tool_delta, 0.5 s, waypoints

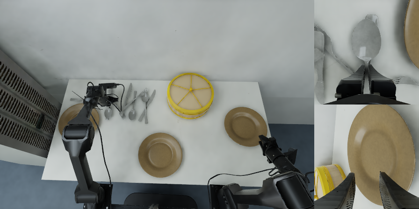R 490 888 229, -9 57 82, 22 81 -54, 28. L -302 963 466, -1 98 18, -100 0 -6, 6. Camera 990, -2 90 43, 100 2 0

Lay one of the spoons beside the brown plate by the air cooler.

R500500500500500500501 L491499450500500500494
